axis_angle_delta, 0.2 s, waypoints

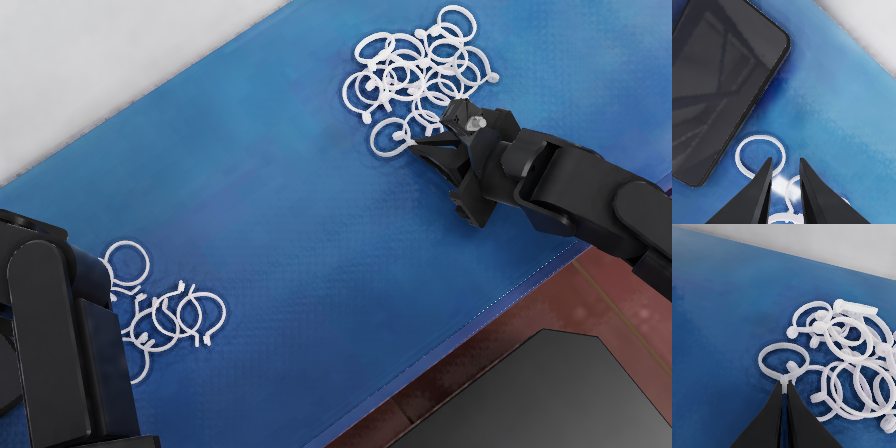R 527 -112 25, 78 34 -52, 41 -91 1, 3. L 641 283 42, 20 11 -97, 60 -80 4, 21. Base. Camera 328 143 885, 21 -15 -97, -59 -80 0

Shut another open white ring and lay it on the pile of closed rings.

right position: 0.0 0.0 0.0; gripper: 0.0
left position: 0.0 -0.3 -0.3; rotation: -0.63 0.55 0.55 0.6; gripper: 2.0
base: 0.0 0.0 0.0
